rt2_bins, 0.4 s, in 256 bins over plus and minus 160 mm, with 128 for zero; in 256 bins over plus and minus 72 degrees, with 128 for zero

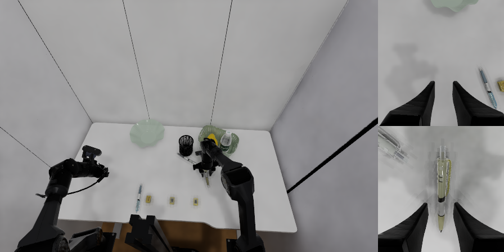R 351 -156 21, -20 -4 -98, 22 -98 0, 36. L 265 329 190, 45 -12 -89, -26 -97 0, 24. Camera -83 -67 965, 63 2 -78, 5 -100 2

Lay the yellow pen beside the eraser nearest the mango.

0 128 127 128 128 129 128 159 128 128 128 128 128 128 191
